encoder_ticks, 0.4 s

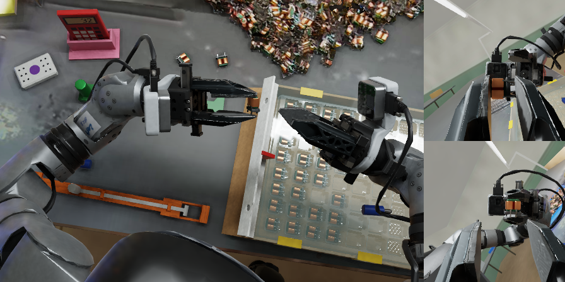R joints -59 -35 45 36 91 50 80, 273 0 221, -16 92 37, 39 40 -83, 40. L joints -18 46 -19 -1 -36 -41 -43, 260 56 228, 27 -90 33, -76 -42 -49, 21. Camera 100 17 724, 20 11 -97, 47 -88 0
1372,1647,2554,2457,3078,2612,2960,40,1845,2573,1837,2037,1642,1576,1560,21

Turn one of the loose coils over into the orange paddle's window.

1372,1647,2554,2457,3078,2612,2960,40,1814,2558,1830,2053,1627,1554,1524,14
